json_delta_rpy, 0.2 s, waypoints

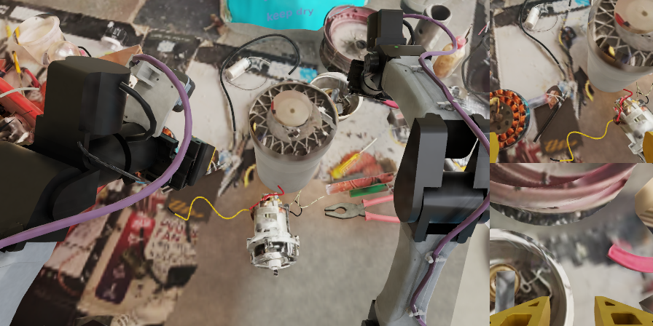R 516 -290 81, 47 -16 -87, -31 -95 0, 22. L 275 83 319, 60 -39 -70, -55 -84 0, 84. Camera -5 -9 784, 44 -1 -90, -5 -100 -2

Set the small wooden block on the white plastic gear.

{"right": {"position": {"x": 5.2, "y": -45.2, "z": 6.7}, "rotation": {"roll": -2.6, "pitch": -9.7, "yaw": 5.0}, "grip": 0.38}, "left": {"position": {"x": 0.0, "y": -0.1, "z": -0.2}}}
